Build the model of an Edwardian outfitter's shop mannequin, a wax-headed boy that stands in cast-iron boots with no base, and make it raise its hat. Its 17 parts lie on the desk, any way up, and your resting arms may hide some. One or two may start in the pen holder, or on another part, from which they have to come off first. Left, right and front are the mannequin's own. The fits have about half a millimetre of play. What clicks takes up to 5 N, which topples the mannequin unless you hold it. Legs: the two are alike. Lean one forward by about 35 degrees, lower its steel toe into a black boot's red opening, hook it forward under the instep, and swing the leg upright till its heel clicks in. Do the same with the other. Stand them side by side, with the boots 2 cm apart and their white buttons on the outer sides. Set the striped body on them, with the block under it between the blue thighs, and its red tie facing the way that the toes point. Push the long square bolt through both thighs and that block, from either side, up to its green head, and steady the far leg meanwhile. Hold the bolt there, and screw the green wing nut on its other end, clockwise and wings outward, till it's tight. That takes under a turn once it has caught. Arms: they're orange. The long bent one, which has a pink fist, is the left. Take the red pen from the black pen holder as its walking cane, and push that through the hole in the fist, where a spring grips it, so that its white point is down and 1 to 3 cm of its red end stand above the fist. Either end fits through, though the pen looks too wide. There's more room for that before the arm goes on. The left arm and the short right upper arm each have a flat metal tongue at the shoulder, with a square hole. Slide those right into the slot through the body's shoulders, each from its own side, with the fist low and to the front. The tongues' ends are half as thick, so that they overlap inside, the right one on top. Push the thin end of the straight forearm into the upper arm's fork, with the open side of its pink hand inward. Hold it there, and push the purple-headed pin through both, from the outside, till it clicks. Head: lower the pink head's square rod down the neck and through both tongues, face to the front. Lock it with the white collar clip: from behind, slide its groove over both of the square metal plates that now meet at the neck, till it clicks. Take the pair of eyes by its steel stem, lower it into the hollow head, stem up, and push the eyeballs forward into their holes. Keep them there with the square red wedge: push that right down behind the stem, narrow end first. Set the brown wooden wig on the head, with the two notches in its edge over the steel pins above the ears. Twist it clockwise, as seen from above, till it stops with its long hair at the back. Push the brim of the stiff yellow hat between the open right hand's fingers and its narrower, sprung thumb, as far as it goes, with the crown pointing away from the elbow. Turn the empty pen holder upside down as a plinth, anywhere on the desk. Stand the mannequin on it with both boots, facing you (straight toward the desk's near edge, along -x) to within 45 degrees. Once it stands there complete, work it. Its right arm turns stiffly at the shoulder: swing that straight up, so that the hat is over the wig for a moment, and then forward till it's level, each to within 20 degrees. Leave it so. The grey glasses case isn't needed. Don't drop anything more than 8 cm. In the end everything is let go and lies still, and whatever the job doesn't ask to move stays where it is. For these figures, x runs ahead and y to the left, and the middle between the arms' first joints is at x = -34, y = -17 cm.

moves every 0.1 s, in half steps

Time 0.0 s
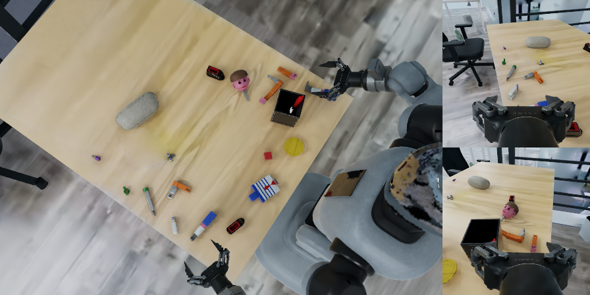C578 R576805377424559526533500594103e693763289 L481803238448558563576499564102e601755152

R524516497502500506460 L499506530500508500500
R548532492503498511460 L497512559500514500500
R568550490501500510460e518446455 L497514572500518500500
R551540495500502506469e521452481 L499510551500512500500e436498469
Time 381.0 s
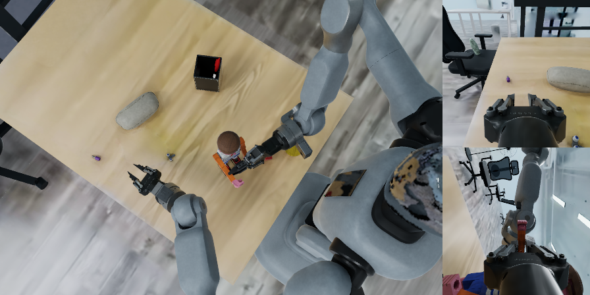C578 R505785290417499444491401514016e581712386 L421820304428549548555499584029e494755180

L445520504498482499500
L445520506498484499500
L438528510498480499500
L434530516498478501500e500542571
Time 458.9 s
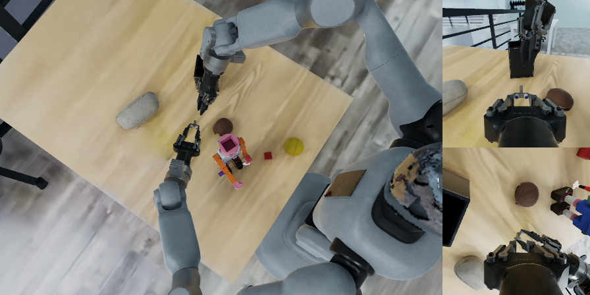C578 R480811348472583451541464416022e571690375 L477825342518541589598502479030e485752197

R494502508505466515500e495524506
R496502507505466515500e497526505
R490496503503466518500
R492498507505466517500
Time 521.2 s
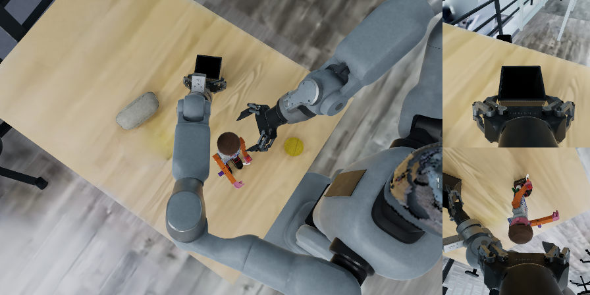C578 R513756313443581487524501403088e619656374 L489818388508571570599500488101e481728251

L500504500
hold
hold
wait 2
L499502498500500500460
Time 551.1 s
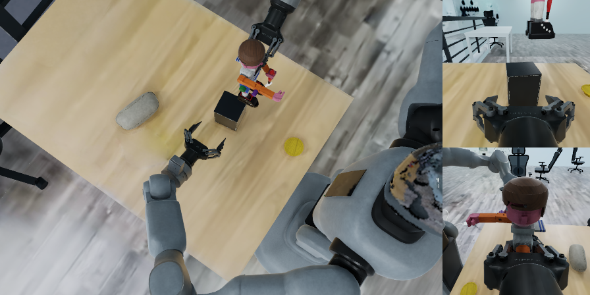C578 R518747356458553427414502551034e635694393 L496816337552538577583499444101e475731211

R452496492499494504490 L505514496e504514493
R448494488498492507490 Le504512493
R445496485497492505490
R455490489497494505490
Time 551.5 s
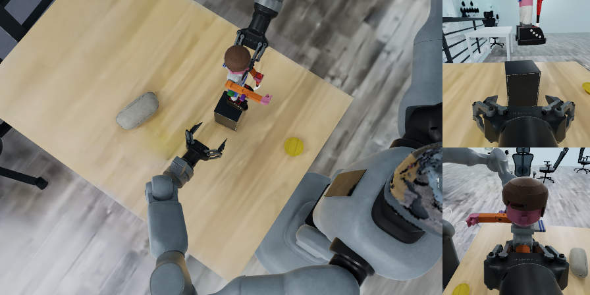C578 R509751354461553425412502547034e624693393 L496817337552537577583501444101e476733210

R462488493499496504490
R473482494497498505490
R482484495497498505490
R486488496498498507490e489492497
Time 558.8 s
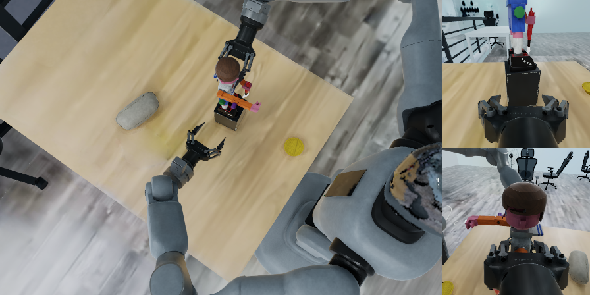C578 R502764353462549422410498543053e614698394 L496817336551538577583500444088e476733210

R509516502
R509516502
R509518502
R514512511 L528502489494504500500
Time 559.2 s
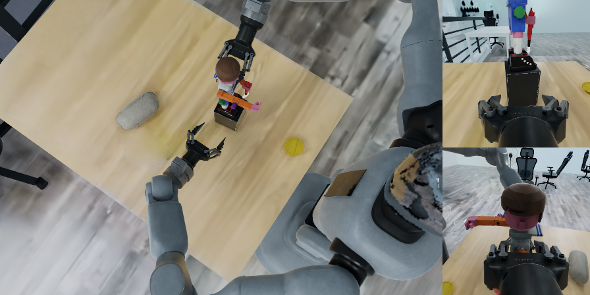C578 R502763353462550422410498543053e614697394 L497818336552539576583500444088e476732210

R518506520 L556504479488510502500
R518502526 L575500477488512502500
R515508521 L548498487494508500500
R523498535 L550500485492508502500e501500489
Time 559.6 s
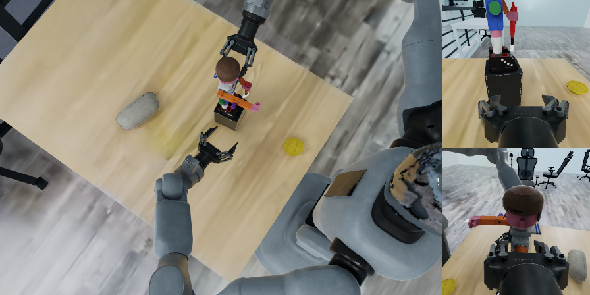C578 R504761356462550422409498542053e615697394 L508819332556545570579497439088e475730208

R533486553 L556504479489510505500e502498485
R531478570 L575496479490512503500
R523492547 L550498487494508502500
R535506540505500496500 L550498485495508506500
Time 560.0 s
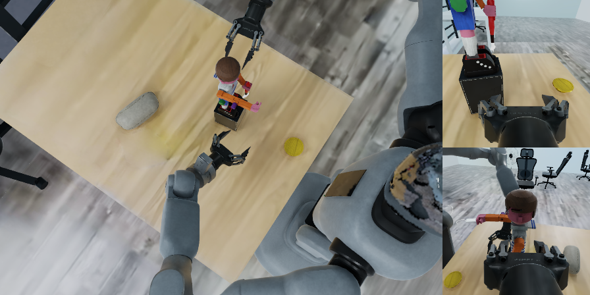C578 R509756366462550422410498542053e618696394 L519819328559551563575495434088e475729207

R553514538507496494500 L558504478490510509500
R561516549508496493500 L579500476490514507500
R541518533507498494500 L552498486495508504500e501502498
R546534520508498493500e518488497 L552498484495508506500e501508496
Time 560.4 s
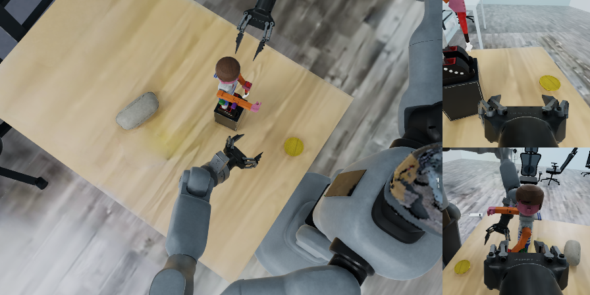C578 R517756372465554423408496540053e623696394 L530820324559558556571495430088e475727207

R562552511512494490500e526488496 L557502481495510510500
R572562512513494488500 L575498479495514510500
R552544505508496491500 L552498486495510506500
R549546502507494494500 L552498484496510507500
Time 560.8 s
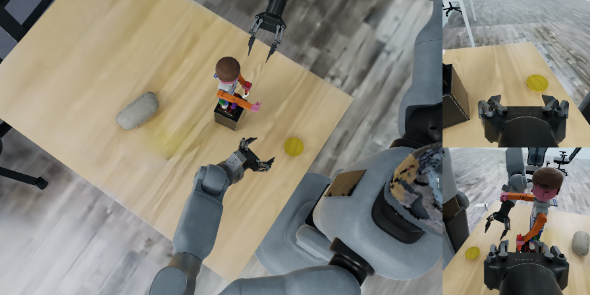C578 R527764374469560426407497536053e627694394 L541820321559564550567496425088e475727208

R557558502510492493500 L559504480495510512500
R567568501512492490500e524494497 L579500476497514511500e500510513
R548548498506494492500e513488496 L555498481498510507500e502514506
R541554490506494492500 L546512501499506504500
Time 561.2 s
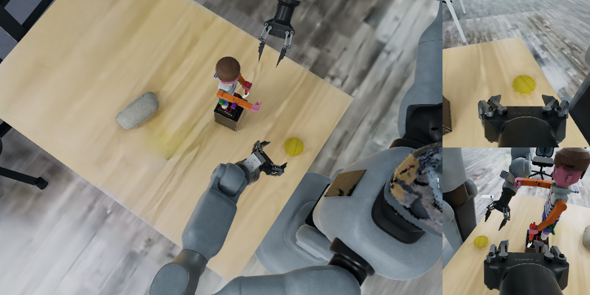C578 R535772374474565429405497531053e631694393 L552822317557569544562499421088e475728211

R539568484510492493500 L546532515499504504500
R547578475510490491500 L557540516499506504500
R537556483506494492500 L534530510
R527558477506494492500 L512512505
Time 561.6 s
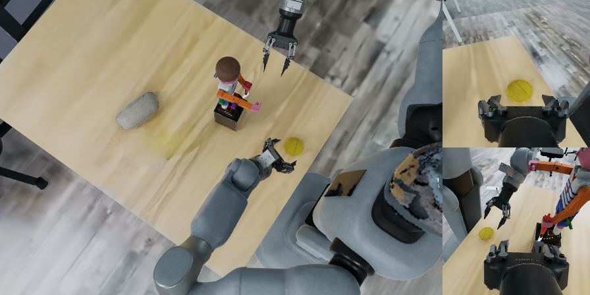C578 R539783370479570431404497526053e631694393 L560827320557570543559501419088e475732219

R521570473508492493500e477490499 L496506501
R524580461508488491500e466490500 L498504501
R524558474508492491500
R517556472507492494500
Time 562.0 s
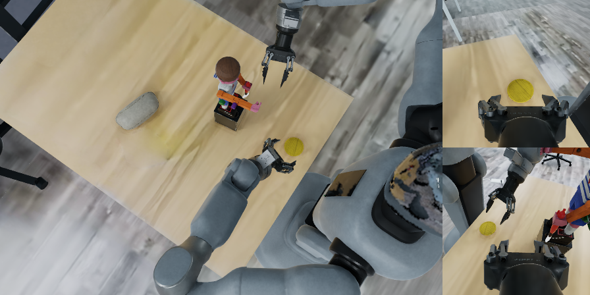C578 R540793365483573434402496521053e627693393 L560827320557570543559501420088e475732219

R513568467508490493500
R515574460508488491500
R516556470506490492500
R516548476506492492500
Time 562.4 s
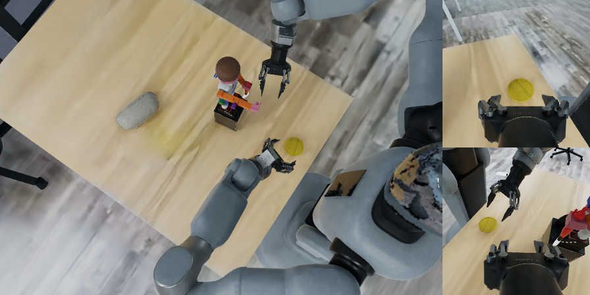C578 R540803358488576437401497515053e620694394 L560827320557571543559501420088e475732219

R513546481507494494500
R515544481505494494500
R516540485505494494500
R517534488505496494500
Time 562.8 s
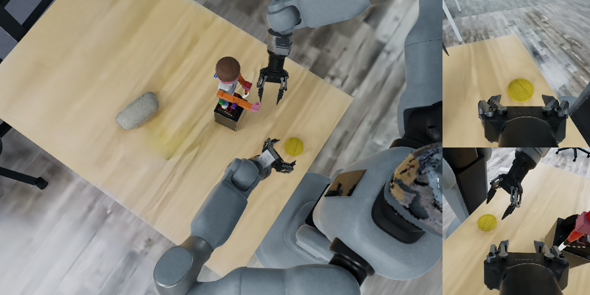C578 R539809355491578438401497511053e616695394 L560827320557571543559501420088e475732219

R516530491503496495500
R517528493503496495500
R515526495503496495500
R514524498503498495500
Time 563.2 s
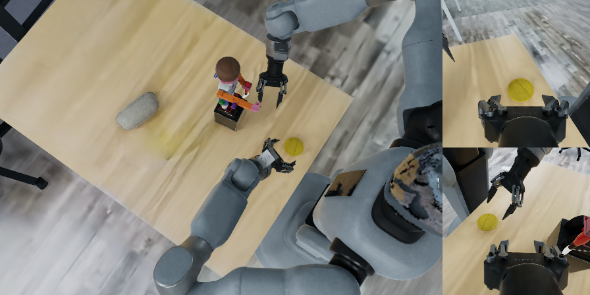C578 R539811353493578438400498509053e614696394 L560827320557571543559501420088e475732219

R514524498505498494500
R514522498505498494500
R514518498
R517516501
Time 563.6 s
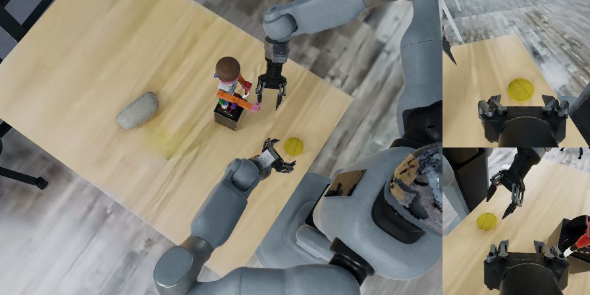C578 R539813352493579439400498509053e613696394 L560827320557571543559501420088e475732219

R516514504
R516514504
R516512504
R516512504
R516512504
R516512504
R516512504
R511510503
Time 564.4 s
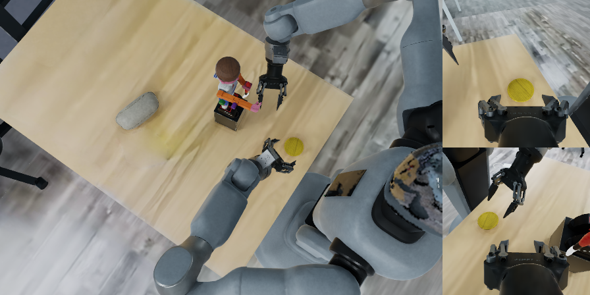C578 R540814352494580440400499508053e613696394 L560827320557571543559501420088e475732219

R506506500
R504504501
R504504501
R504504501
R504504501
R504502501
hold
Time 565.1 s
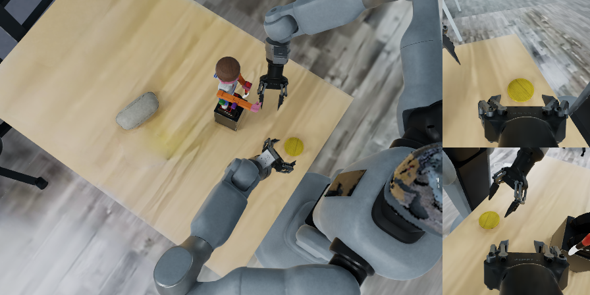C578 R541814352495580440400500508053e613696394 L560827320557571543559501420088e475733219

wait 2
L511514509
L522528516
L519522513
L514520511
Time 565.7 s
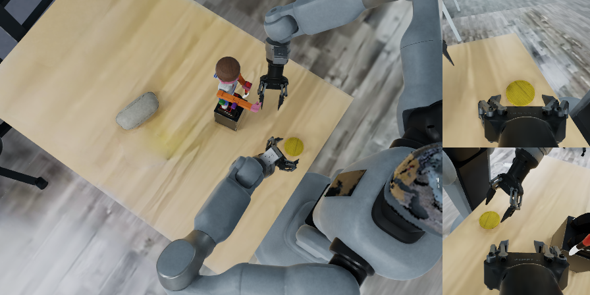C578 R541814352495580440400500508053e613696394 L563831322557570543559501420088e476736223

L512520511
L513518509
L509514508
L508510506
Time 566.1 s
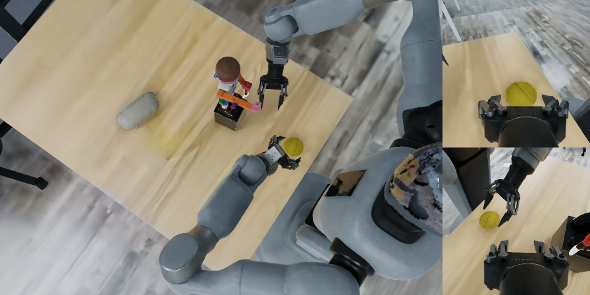C578 R541814352495580440400500508053e613696394 L566834324557570543559501420088e477738226

L506510505
L506510505
L506510507
L506510507
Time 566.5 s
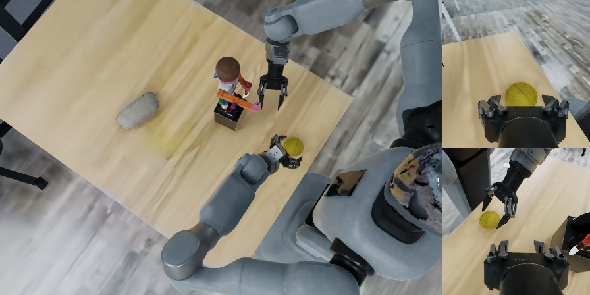C578 R541814352495580440400500508053e613696394 L567836325557570543559501420088e478740228

L504508505
L502504501e503512497
Le503510495
hold
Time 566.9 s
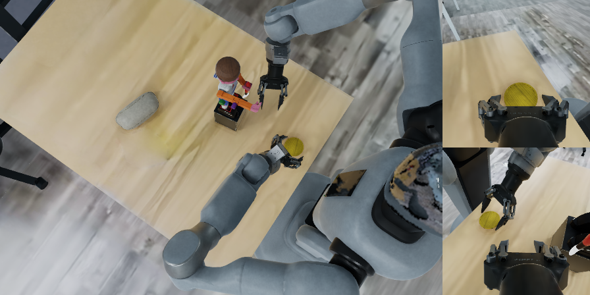C578 R541814352495580440400500508053e613696394 L568837326557571542559501419088e478742228

hold
hold
hold
L498500501500500500460
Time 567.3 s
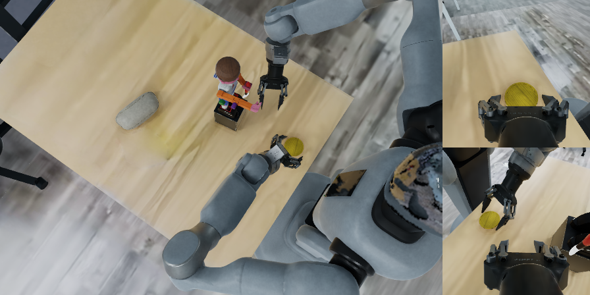C578 R541814352495580440400500508053e613696394 L568837326557571542559501420083e478742228

L498500501500500500460
L500500500500500500460
L500500500500500500460
L500500500500500500460
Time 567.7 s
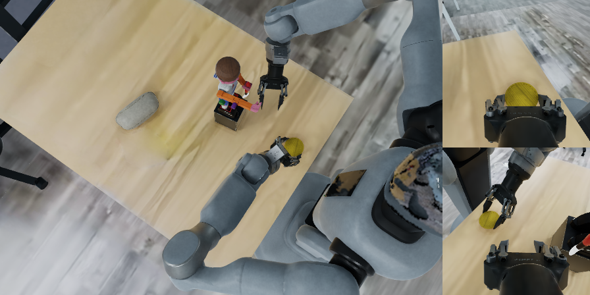C578 R541814352495580440400500508053e613697394 L568837326557571542559501420069e478742228

L498500501500500500460
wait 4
R503500497494514500508 L501482502
R508500493487528500508 L500464500
R514502492485534500506 L494448495496492495490
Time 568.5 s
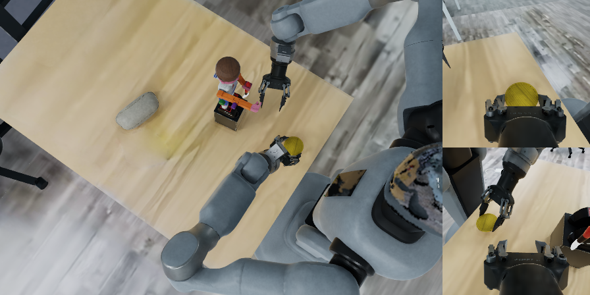C578 R542814352487577437402501521060e619698394 L567833326556571543561499421069e478740226

R514502490485534498500 L490446488490484488490
R513502488485532498500 L480460483487476485490
R512502490487532498500 L475472478485472486490
R514502490485534498500 L473482473483470484490
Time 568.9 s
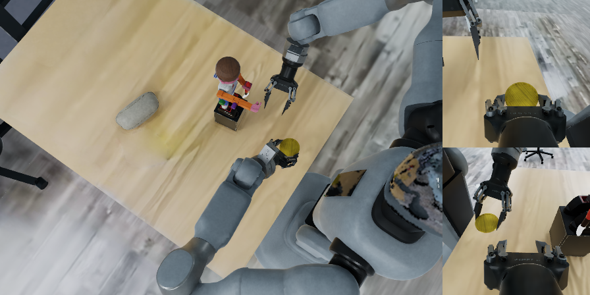C578 R544815350472570435410505544061e631701395 L561826322555570546574485434069e477738216

R513500488485534500500 L476480476484470482490
R514500490485534500500 L472480477484470482490
R513498488485534498500 L472482477485470484490
R512500490485534498500 L470482482485470484490
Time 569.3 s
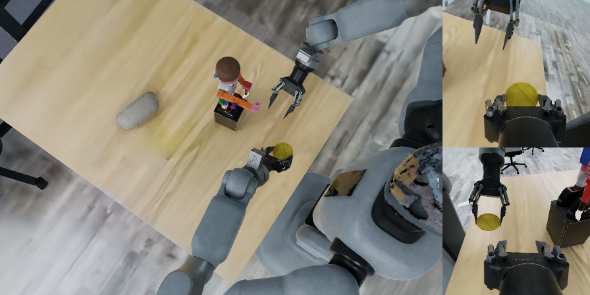C578 R546815348457564437424511564061e644705393 L555822318553569550584468455069e477737205

R511500488485534500500 L468482485484472482490e502480464
R512500490485534498500 L465486502485470484490e497478484
R513498488485532498500 L465490515483470484490
R511500488485532500500 L472496525483470484490
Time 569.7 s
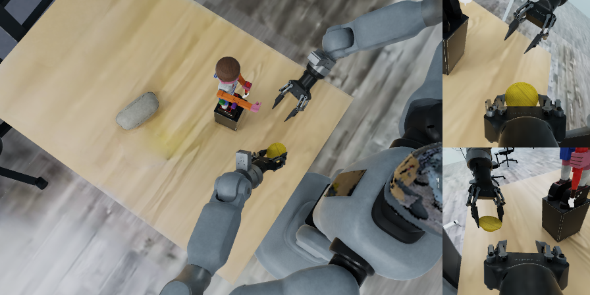C578 R548815347442558443441519579061e657709389 L548820319550568553586453479069e478735201

R513500488485534500500 L471502536483470486490
R514500490485534498500 L485506540483470484490e493500533
R513498488483534499500 L488506543485470484490e493498540
R511500488485534498500 L488508543485470484490
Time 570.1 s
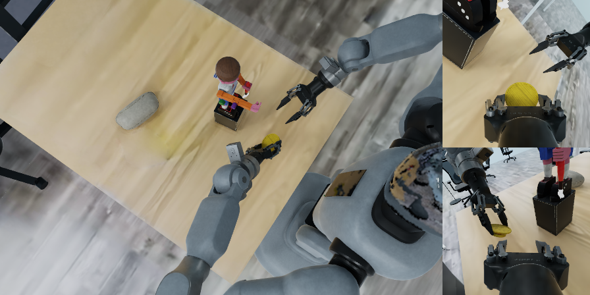C578 R550815346430553453462527588061e669714383 L544820327547569555581441505069e477736206

R514502490485534498500 L487510541483470484490
R502504485487528500500 L491508540485474486490
R495510483489520499500 L492506536488478489490
R492512480494512500500 L494506529491480490490e498498528
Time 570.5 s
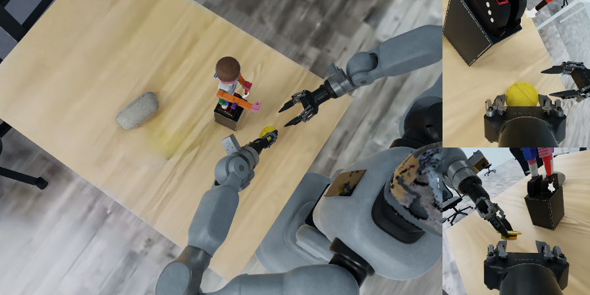C578 R550816344422550463479535591061e674716379 L542822334543570556571435526069e477738211

R497510489498506499500 L499502517494490495490e496490522
R500504492 L497504511495492497490
L498504513494490495490
L500504515494490493490
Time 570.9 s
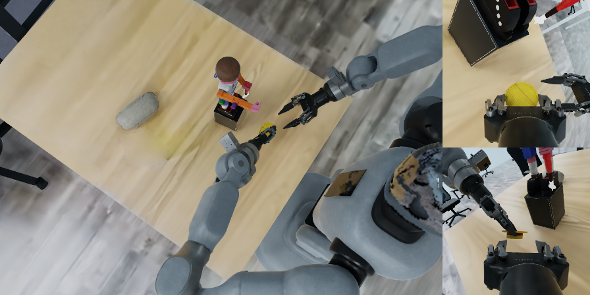C578 R550817342421550464481536591061e672715381 L541823337542571556567434534069e477738214

L500502515496492495490
L498502515496492495490
L498502515494492495490
L500502513497492497490
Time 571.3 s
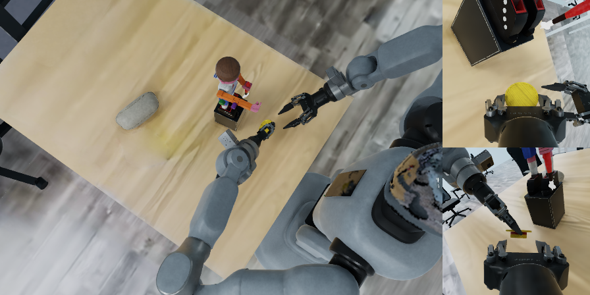C578 R550817342421550464481536591061e672715381 L541823340541572557562433540069e477739216

L502500506
Le497494505
Le498492507
L504498501
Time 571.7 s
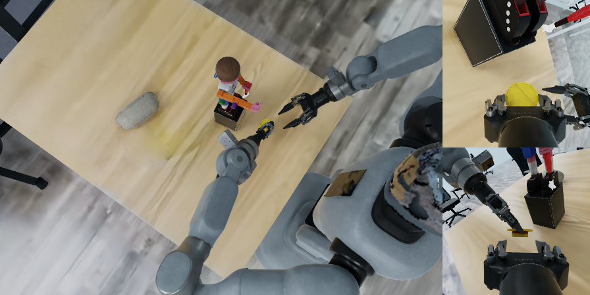C578 R550817342422550464481536591061e671715382 L540823340540572557562433541069e477738217

L506498500
L506498500
L504500501
L504500501
L506500500
L506500500
L504500501
L504500499
L504500499
R481512491 L504500499
R464522486499500502500 L504500501
R478522484 L504500501
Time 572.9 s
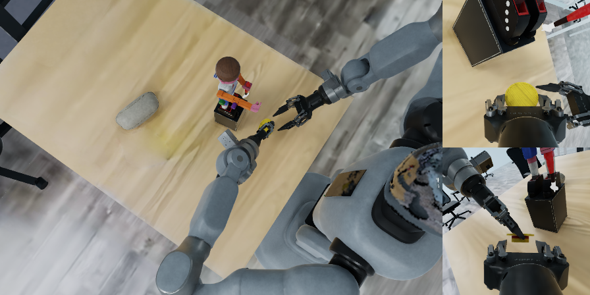C578 R545818340421549464480536591061e660713388 L540823340540572557561433541069e477738217

R486522488
R479516492
R476514490
R481514493
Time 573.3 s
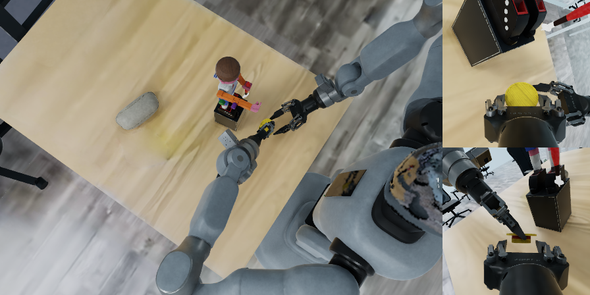C578 R542822338421549463480536591061e650713392 L541823340540572557562433541069e477738217

R488508495500498500500
R489506497
R489506499e467496510
R489506497e463496509
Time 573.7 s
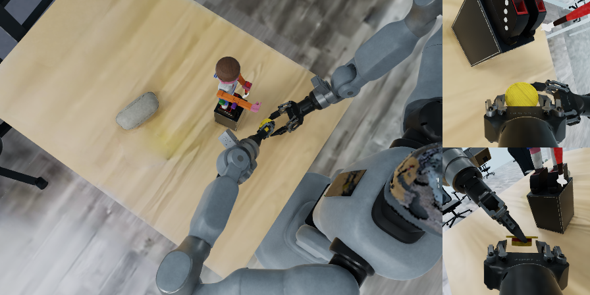C578 R539823337421549463480537591061e644713393 L541823340540572557562433541069e477738217

R491510497
R489508499
R494506500
R494502502
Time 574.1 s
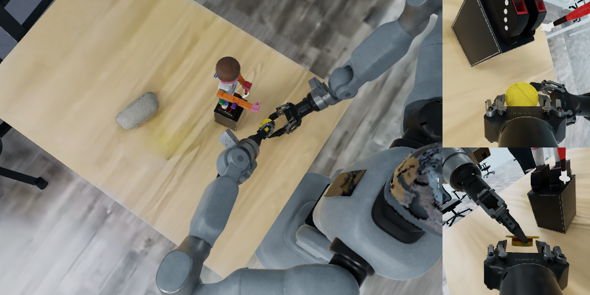C578 R538824336422549462480537591061e640713394 L541823340540572557562433541069e477738217

R497500503
R497498505
R499498504
R499500504
R499500504
R499500504
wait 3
R498498501500500500460
